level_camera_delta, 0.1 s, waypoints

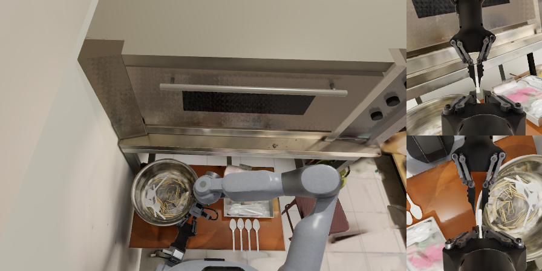R 6 1127 311, -12 98 15, -90 -17 39, 6. L -5 1133 278, 38 12 92, 88 24 -40, 14. Camera 1316, 2 87 50, 100 -2 0

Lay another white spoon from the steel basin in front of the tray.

R499500498500498500494 L499499501501500500486
